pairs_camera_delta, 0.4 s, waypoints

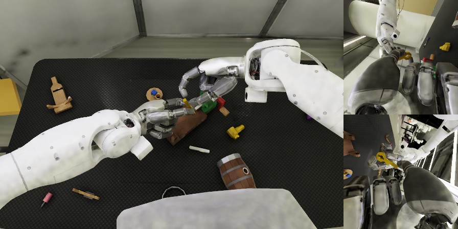R 42 -40 598, -66 72 22, 42 60 -68, 23, tips -39 -81 197, -36 -108 196, -18 -77 99, 1 -78 93, 19 -85 82. L 53 -10 633, 99 4 -10, 11 -18 98, 22, tips -45 83 195, -44 113 196, -21 74 101, -1 77 95, 18 83 84. Camera 786, 0 -42 -91

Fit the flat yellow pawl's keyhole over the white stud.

R: position x=-6 y=+5 z=+0 rotation rx=+0.2 ry=-0.1 rz=+0.0 grip=-3 thumb thumb_x=+1 thumb_y=-1 thumb_z=-1 index index_x=+0 index_y=+0 index_z=+0 | L: position x=+0 y=+0 z=+0 rotation rx=+0.1 ry=+0.0 rz=+0.0 grip=-22 thumb thumb_x=+0 thumb_y=+0 thumb_z=+0 index index_x=+0 index_y=+1 index_z=+0 little little_x=+0 little_y=+0 little_z=+0
